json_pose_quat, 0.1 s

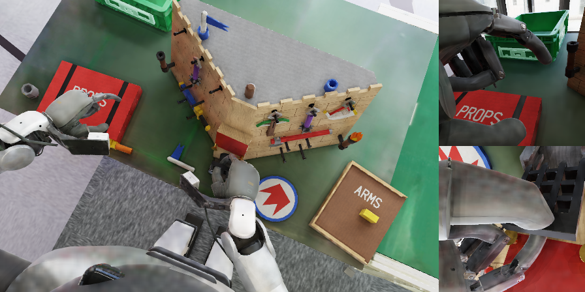R 334 23 102, 12 33 -94, 99 -10 9, 8, tips 96 107 119, 78 137 115, 44 105 59, 26 112 67, 5 111 69. L 333 319 189, 21 -39 -90, -95 15 -29, 64, tips 47 -85 137, 37 -186 128, 12 -108 69, -7 -113 76, -29 -111 74. Camera 183 -33 974, 22 9 -97, 36 -93 0
{"right": {"position": [0.334, 0.023, 0.102], "rotation": [0.086, -0.726, -0.664, -0.158], "gripper": 0.008, "thumb": [0.096, 0.107, 0.119], "index": [0.078, 0.137, 0.115], "middle": [0.044, 0.105, 0.059], "ring": [0.026, 0.112, 0.067], "little": [0.005, 0.111, 0.069]}, "left": {"position": [0.333, 0.319, 0.189], "rotation": [0.043, 0.613, -0.756, 0.225], "gripper": 0.064, "thumb": [0.047, -0.085, 0.137], "index": [0.037, -0.186, 0.128], "middle": [0.012, -0.108, 0.069], "ring": [-0.007, -0.113, 0.076], "little": [-0.029, -0.111, 0.074]}}

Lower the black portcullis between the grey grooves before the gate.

{"right": {"position": [0.333, 0.023, 0.096], "rotation": [0.087, -0.726, -0.664, -0.157], "gripper": 0.000}, "left": {"rotation": [0.043, 0.614, -0.756, 0.224], "gripper": 0.068, "index": [0.037, -0.186, 0.129]}}
